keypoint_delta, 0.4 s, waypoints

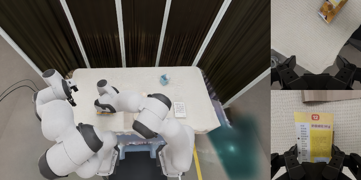R -222 1093 514, 0 100 0, -7 0 -100, 65. L -464 922 463, 0 100 0, 60 0 -80, 85. Camera 1206, 0 86 51, 100 0 0

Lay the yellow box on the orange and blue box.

R449557486498500458502499538 L500500500503501496497500503
